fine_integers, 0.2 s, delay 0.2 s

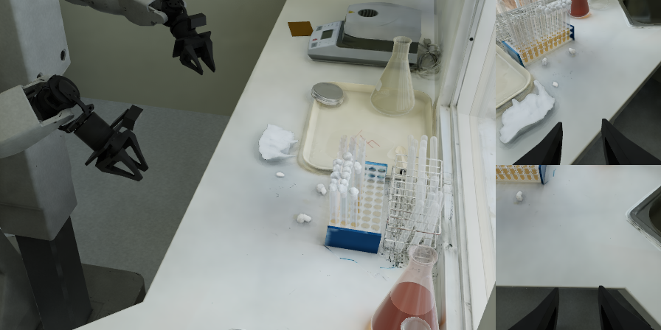R 441 -259 243, 71 -1 -70, -1 -100 0, 33. L 451 205 227, 63 -65 -42, -72 -69 0, 34. Base. Camera 858 -1164 994, -17 78 -60, 98 21 0
44103,-25943,24331,28910,-84,12161,3316,45081,20481,22663,21562,-9166,13716,3374,0,0,0

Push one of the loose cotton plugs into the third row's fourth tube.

44105,-25947,24337,28890,-84,12180,3408,45083,20487,22684,21567,-9155,13691,3390,2049,-182,0
